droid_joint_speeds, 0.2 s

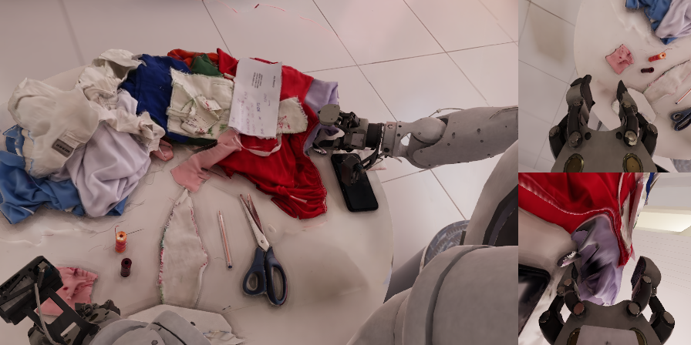R joints -38 -52 -17 -54 -111 34 -10, 464 -170 55, 63 66 -41, 28 30 91, 100. L joints 149 -38 -108 -124 19 35 -14, 222 463 168, 52 24 -82, 42 -91 0, 41. Camera 62 462 822, 36 -46 -81, -44 -85 28

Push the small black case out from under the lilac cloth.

[0.00, -0.01, 0.00, 0.01, 0.00, 0.01, 0.01, 0.17, 0.00, 0.00, 0.00, 0.00, 0.00, 0.00, 0.00, 0.65]
